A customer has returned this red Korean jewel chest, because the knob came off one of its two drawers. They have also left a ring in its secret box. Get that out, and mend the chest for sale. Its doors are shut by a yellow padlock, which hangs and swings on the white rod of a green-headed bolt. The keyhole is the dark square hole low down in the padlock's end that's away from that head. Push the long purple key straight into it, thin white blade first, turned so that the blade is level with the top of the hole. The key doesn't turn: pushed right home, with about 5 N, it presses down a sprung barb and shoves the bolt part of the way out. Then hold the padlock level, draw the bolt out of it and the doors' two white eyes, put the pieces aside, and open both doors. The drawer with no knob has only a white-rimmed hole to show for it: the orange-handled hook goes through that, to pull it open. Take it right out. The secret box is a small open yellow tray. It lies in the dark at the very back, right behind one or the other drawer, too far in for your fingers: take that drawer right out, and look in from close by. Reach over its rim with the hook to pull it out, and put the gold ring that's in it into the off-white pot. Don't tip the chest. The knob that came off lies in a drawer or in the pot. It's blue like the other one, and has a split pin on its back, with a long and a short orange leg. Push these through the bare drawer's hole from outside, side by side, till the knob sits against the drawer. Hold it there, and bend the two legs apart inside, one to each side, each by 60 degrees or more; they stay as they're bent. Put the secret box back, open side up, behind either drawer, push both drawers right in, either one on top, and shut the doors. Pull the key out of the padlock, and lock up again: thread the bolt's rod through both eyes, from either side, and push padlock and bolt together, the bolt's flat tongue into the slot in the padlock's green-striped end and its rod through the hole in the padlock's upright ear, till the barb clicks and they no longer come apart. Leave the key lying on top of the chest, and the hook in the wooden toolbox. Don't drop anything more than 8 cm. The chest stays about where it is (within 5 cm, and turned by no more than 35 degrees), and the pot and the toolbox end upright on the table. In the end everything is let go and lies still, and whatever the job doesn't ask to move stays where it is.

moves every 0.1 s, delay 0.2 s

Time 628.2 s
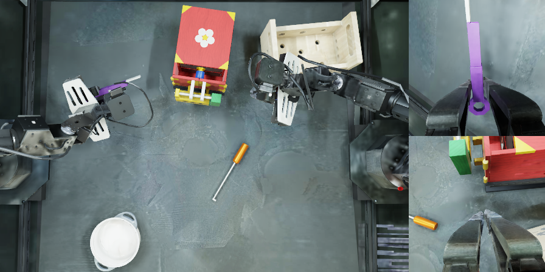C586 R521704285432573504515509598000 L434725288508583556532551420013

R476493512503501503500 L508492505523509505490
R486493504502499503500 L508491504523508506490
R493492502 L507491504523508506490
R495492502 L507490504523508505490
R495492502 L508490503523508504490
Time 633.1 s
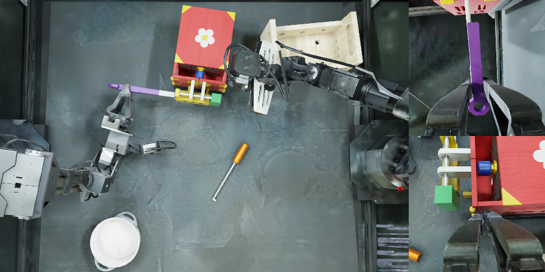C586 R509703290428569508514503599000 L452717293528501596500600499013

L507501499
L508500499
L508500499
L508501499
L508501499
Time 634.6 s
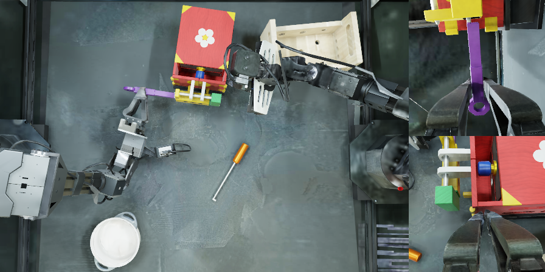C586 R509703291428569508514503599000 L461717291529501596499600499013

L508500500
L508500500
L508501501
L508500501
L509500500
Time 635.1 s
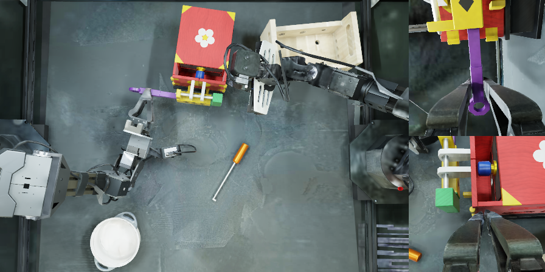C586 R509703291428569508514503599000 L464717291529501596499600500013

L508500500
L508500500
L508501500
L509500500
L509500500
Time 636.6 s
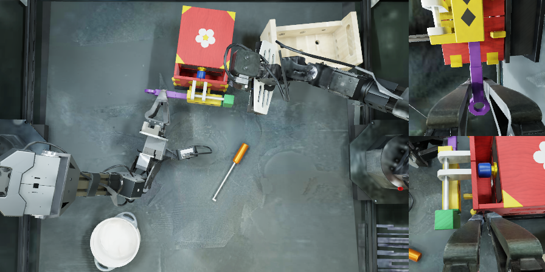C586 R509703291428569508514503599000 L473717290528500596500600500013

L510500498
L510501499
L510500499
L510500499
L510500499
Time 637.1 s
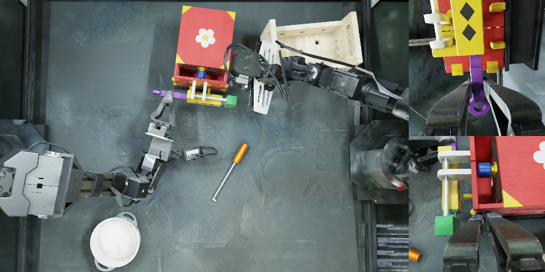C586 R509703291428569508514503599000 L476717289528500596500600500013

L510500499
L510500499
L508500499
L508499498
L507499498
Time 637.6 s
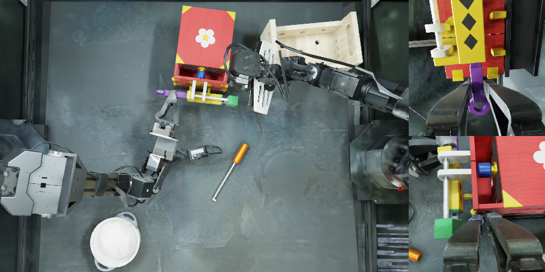C586 R509703291428569508514503599000 L478717289526500596500600500013

L507499498
L507499498
L507499498
L507499498
L507499498
L507499497
L507499498
L507499498
L507499497
L503499498
L499499499
R508490498500499499500
R517481495
R521476489498497496500
R521480485497497493500 L501498499
R516488489498498493500
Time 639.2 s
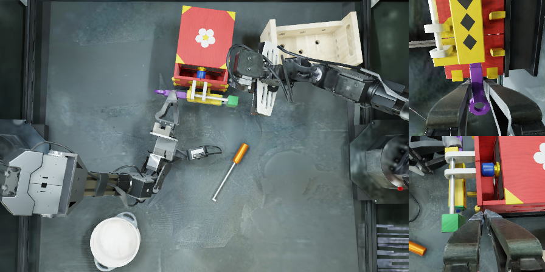C586 R512698288429570506513504599000 L478717289527500596500600500013

R510492489499498493534
R505493488499499492534
R502492486499498492525
R501492488500498494506
R499496493501499496500
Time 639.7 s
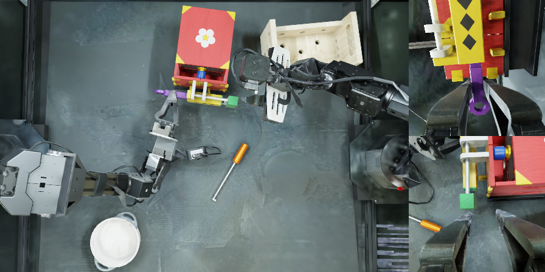C586 R516696283438578501513509599030 L478717289528501596499600499013

R497499496
R496501497502500498500
R495503497501500497500
R495505496501500497500
R496504497
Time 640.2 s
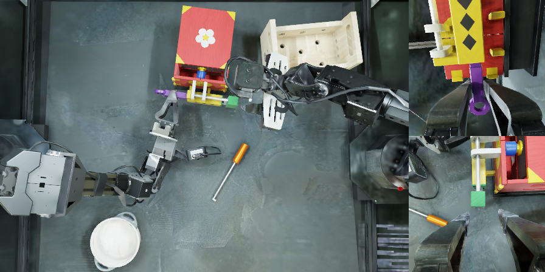C586 R516696280443582501513508599033 L478717289528501596499600499013

R497502499
R498500501
R498499501
R498499501
R498499501
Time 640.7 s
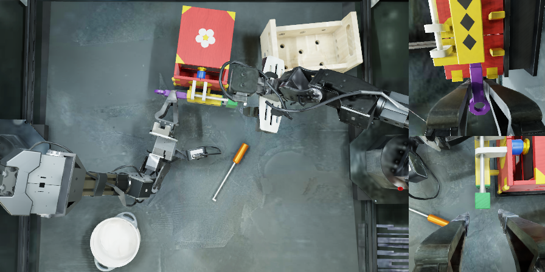C586 R515697279445583501513507599033 L478717289528501596500600499013

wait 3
R496506500502501500500
R493510501503501500500
R491511500504501500500
R493510500504501500500
R496507500
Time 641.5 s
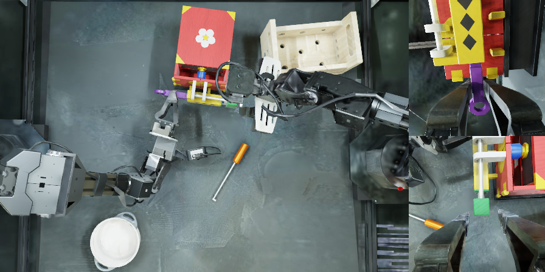C586 R513699279444583504514505599033 L478717289528501596500600499013

R498507500
R499508500
R498509500
R497508499501500499500
R497508500
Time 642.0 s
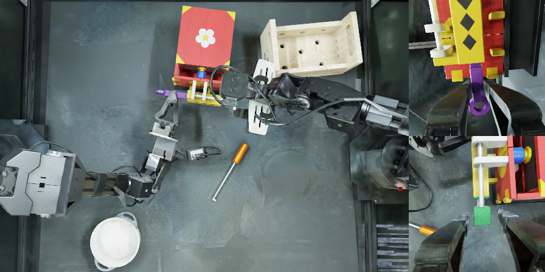C586 R510702279444583507515502599033 L478717289528501596500600499013

R498504500
hold
hold
hold
hold
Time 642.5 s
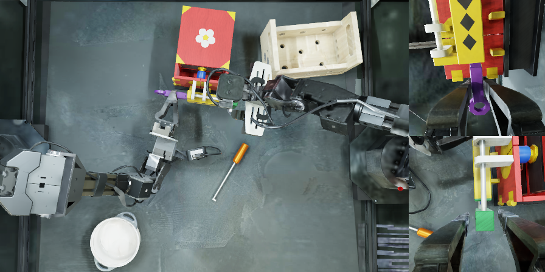C586 R509704279445583507515501599033 L478717289528501596500600499013

R500499500500501501467
R500499500500501501467
R501501500500500500480
R502501500500500500481
R501501500500500500481
R501500500500500500481
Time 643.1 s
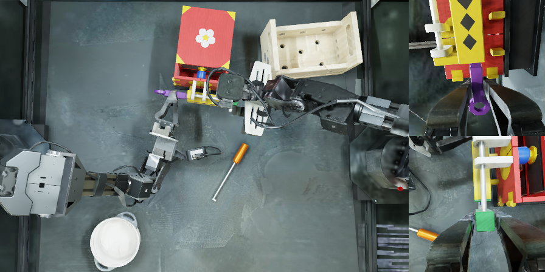C586 R509704279444583508515501599019 L478717289528501596500600499013

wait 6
R496500501 L493500501
R492501501 L486500502
R488500502 L481500504
R485499503 L479500504
R485500503 L477500505
R484500503 L477500505
R488500502 L476500505
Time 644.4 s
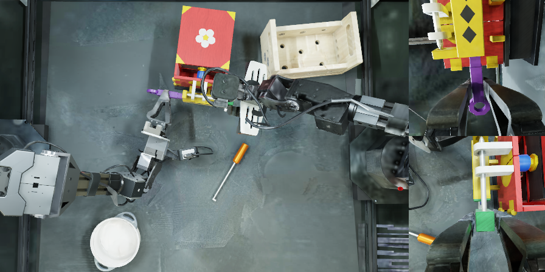C586 R506704279444583508515501599019 L473717290529501596500600499013

R493500501 L475500505
R497500501 L474500505
R497500501 L473500506
R498501501 L471500506
R498501501 L472500507
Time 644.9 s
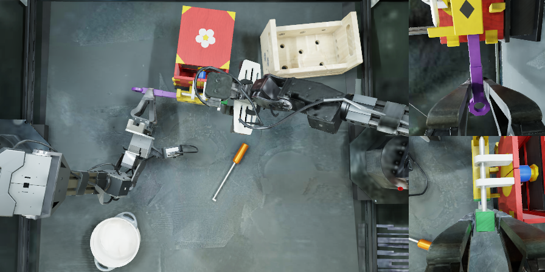C586 R503704280444583508515501599019 L464717291530501595500600498013

R498500501 L476500506
L479499506
L482500505
L483500505
L485500505
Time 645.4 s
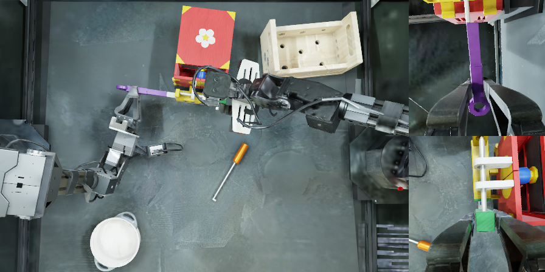C586 R503704280444583508515501599019 L456717292530502595500600498013

L486499505
L486499505
L486500505
L488500505
L490500504
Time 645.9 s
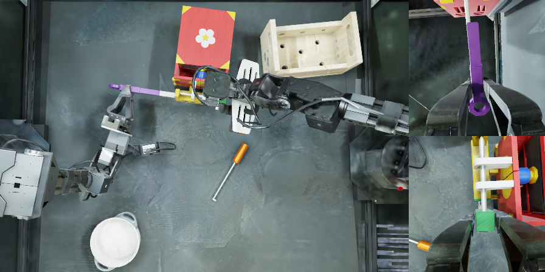C586 R503704280444583508515501599019 L452717292530502595500600498013

L492500504
L493500504
L494500504
L494500504
L494500504
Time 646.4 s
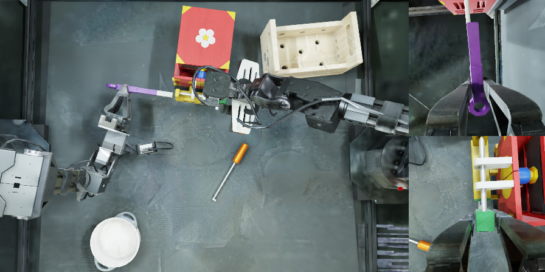C586 R503704280444583508515501599019 L451717293530502595500600498013

L496500503
L497501502
L498501502
L499501501
hold
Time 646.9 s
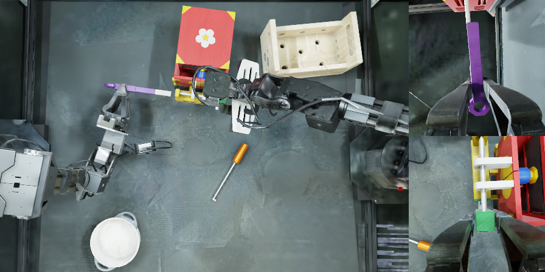C586 R503704280444583508515501599019 L450717293529501596500600499013

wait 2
L490488499495498500490
L479476497490497499490
L479464495484496498490
L485460492480496497490
L495461493478496495490
L500465494477496495490
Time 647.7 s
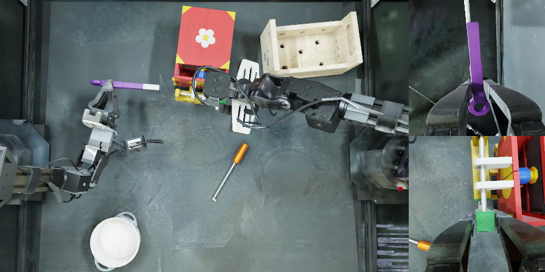C586 R503704280444583508515501599019 L443708293523513596500599487013

L507469496477496494490
L512470499477495493490
L516472502477495493490
L520474504478495493490
L524477505478495493490
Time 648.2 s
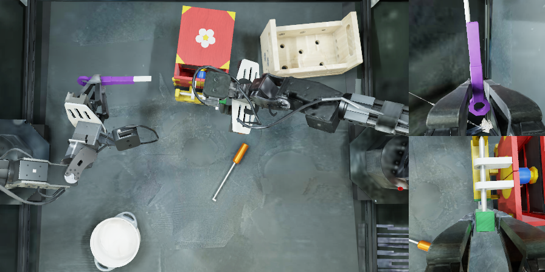C586 R503704280444583508515501599019 L441694291516543589506589456013

L526478507478495493490
L530481509478495493490
L532482511478494493490
L536486513478495493490
L539490514479495493490
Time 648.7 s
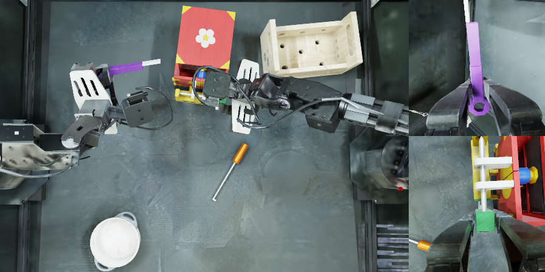C586 R503704280444583508515501599019 L448687293510570571516569430013

L542493517479495493490
L544495518479495493490
L545497520480495493490
L545499521482495493490
L536497517487497494490
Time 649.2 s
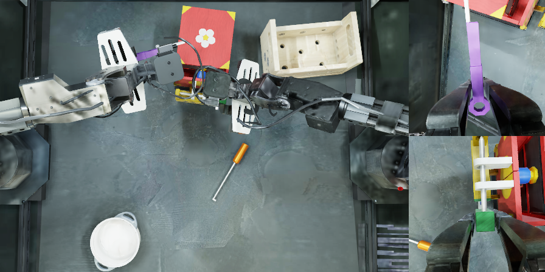C586 R503704280444583508515501599019 L462686299507589545527541413013

L536499517489498494490
L540501518488498494490
L539501519489498494490
L538504520490498494490
L538505520491499494490
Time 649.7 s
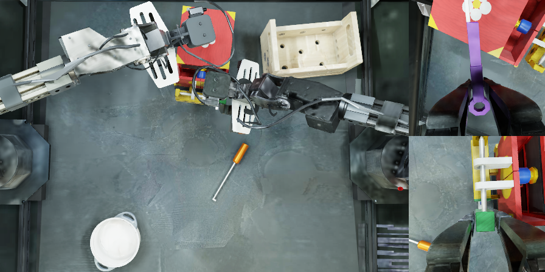C586 R503704280444583508515501599019 L476689305508597523535519408013

L537505519492499495490
L528499515495500495490
L523500512497500495490
L521499510498501495490
L520500510499501495490
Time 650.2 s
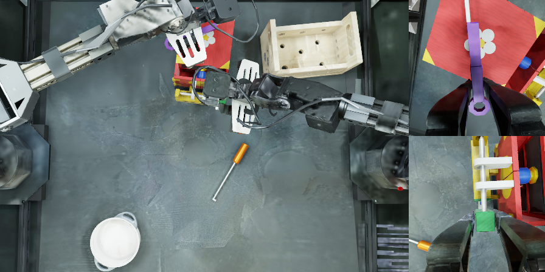C586 R503704280444583508515501599019 L487695311509599508539504408013

L518499510500501495490
L517496509500501495490
L514495507501501495490
L511494506502502495490
L510496505502502496490
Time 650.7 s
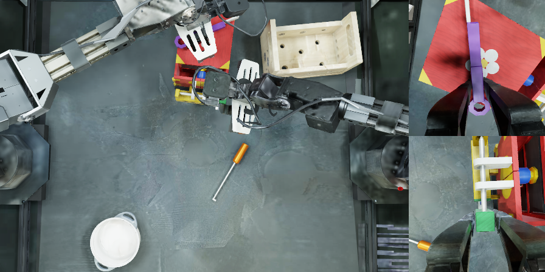C586 R503704280444583508515501599019 L492700314509600503541499409013

L509498505502502496490
L509500504502502497490
L508498504502501497490
L507498504502501497490
L507498504502502497490
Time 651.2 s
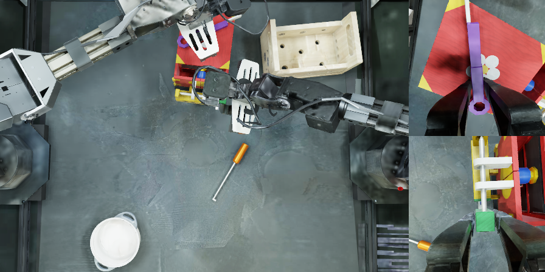C586 R503704280444583508515501599019 L493701314511599503541498409013

L506498504502502497490
L506497503502501497490
L506497503502502498490
L505497502
L505497502
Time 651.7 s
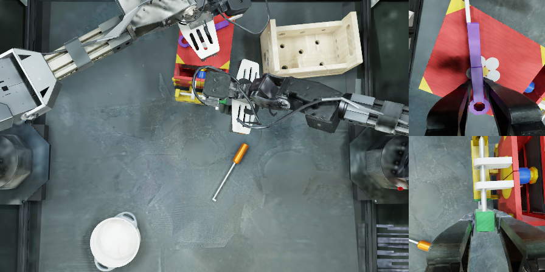C586 R503704280444583508515501599019 L493701315512599503541498409013

L505497502
L505498502
L505497502
L505497502
L505497502501501498514
L505497502501501498513
L505496502501501498510
L503497503
L503497503
L503497503
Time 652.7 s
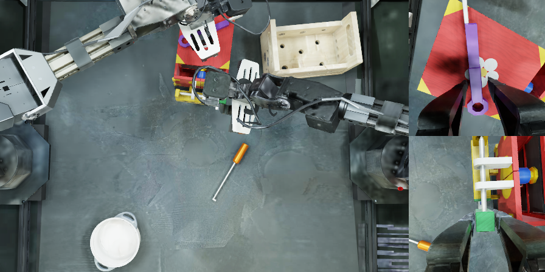C586 R503704280444583508515501599019 L494701314512599503541498409024

L503497503
L503497503
L503497503
L503497503
L503497503
L503497503
L503497503
L503497503
L503485502502502498500
L502472502501503498500
L500462497501506495500
L499458494501509492500
L496459487500513487500
L491462482499515485500
L488469479500516483500
L487474477500515483500
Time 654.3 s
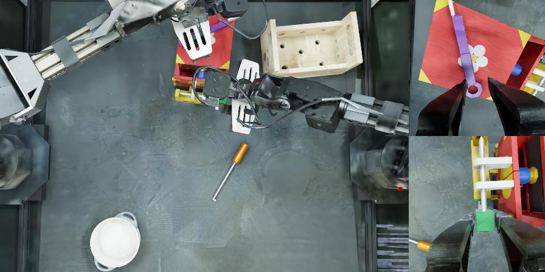C586 R503704280444583508515501599019 L491693311516599497529493404024

L486480474501515482500
L485485472501514481500
L483491470503513480505
L482496470504511480505
L489495480504506485500
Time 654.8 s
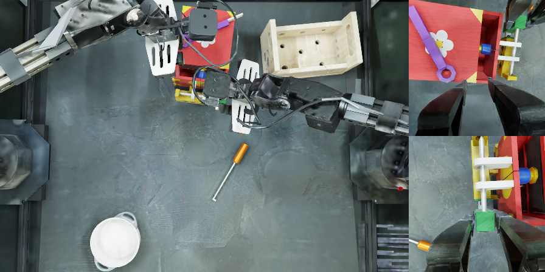C586 R503704280444583508515501599019 L482690300535593489502487401025

L492499482505504487500
L492504483505503489500
L493505482505503489500
L496501486504503491500
L502502488504503493500
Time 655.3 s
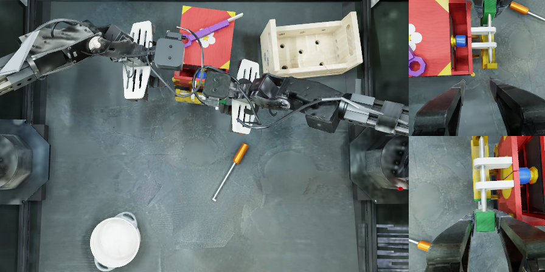C586 R503704280444583508515501599019 L474696290550586489491492401029

L505502491504502494500
L507502492503502495500
L506501493503501495500
L506500494503501496500
L506500494503502496500
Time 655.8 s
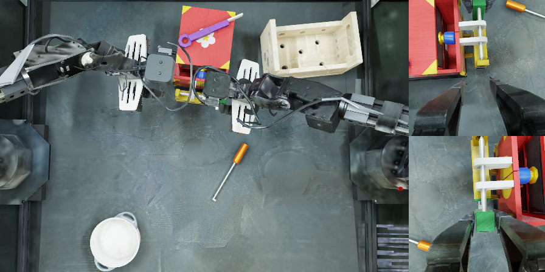C586 R503704280444583508515501599019 L474700287554583490489495401029

L506499494503502496500
L505499495502502496500
L505498495502501497500
L505496497502501497500
L506495497502501497500
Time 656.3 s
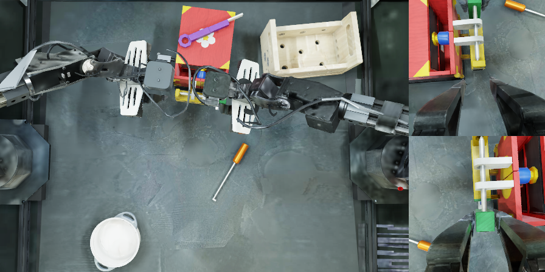C586 R503704280444583508515501599019 L474702285556582491488497401029

L505494498502501497500
L505493498502502498500
L505493498
L505493498501502498500
L505493499
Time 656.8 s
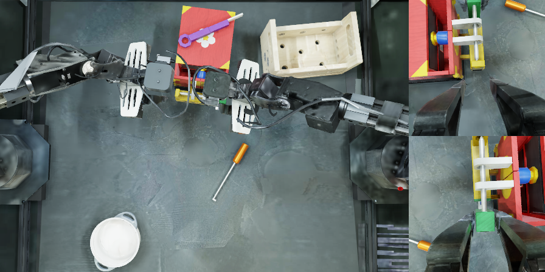C586 R503704280444583508515501599019 L474703285557582491488497401029

L504493500
L504495501
L503496501
L502498501
hold
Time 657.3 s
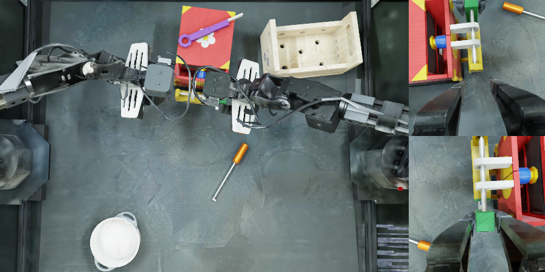C586 R503704280444583508515501599019 L475702285558581491487498401029

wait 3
L505505499501500499500
L509509499
L509511498500499499500
L508513498
L507513498499500500500
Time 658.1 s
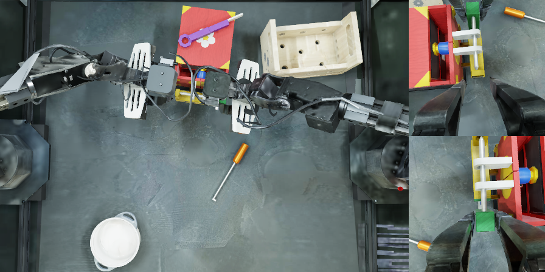C586 R503704280444583508515501599019 L477702285560580492487500401029

L506513498
L504511499
L504510499
L505511499
L505511499
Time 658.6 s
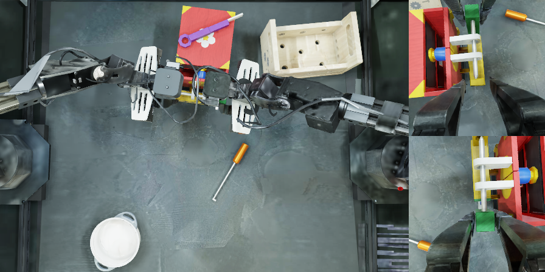C586 R503704280444583508515501599019 L480705284561579492487500401029

L503509499
L501507499
L500506499
L499505499
L499505500
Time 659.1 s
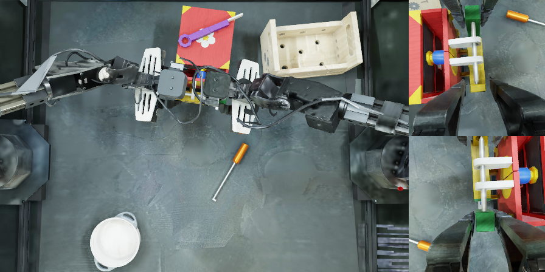C586 R503704280444583508515501599019 L482707284561579492487500401029

L499505500
L499505500
L500503500
hold
hold
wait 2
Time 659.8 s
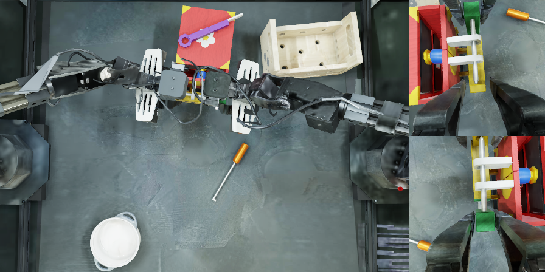C586 R503704280444583508515501599019 L482708284560580491487499401029

hold
L500499500500499499471
L500499500500499499471
L499501500500500500483
L499501499500500500483
L499501499500500500483
hold
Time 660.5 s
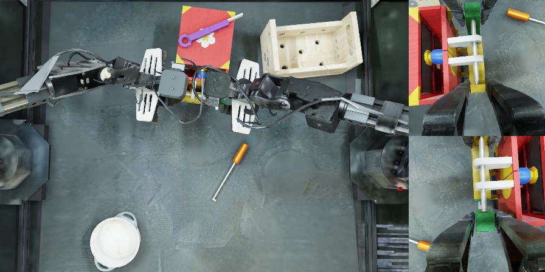C586 R503704280444583508515501599019 L482708284560579492487500401017

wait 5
R507500499
R513500497
R519500497
R523500498 L498500501
R523500498 L498500502
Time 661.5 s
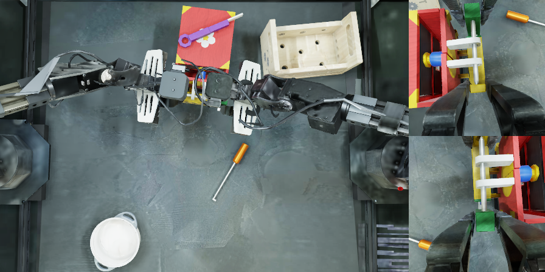C586 R504704279444582508515501599019 L483708283561579492487500401017

R523500498 L498499502
R523499499 L499499502
R521499499 L499500502
R517499499
R514499500
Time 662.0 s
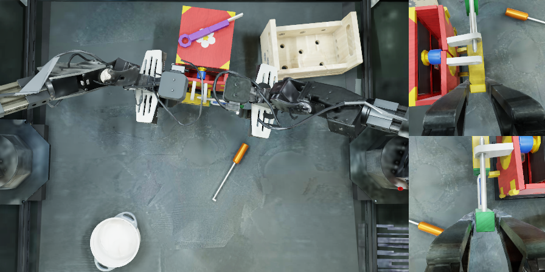C586 R514705278445583507514501599019 L482708283560579491486500401017

R512498500
R511498500
R511498501
R511499501
R510499501
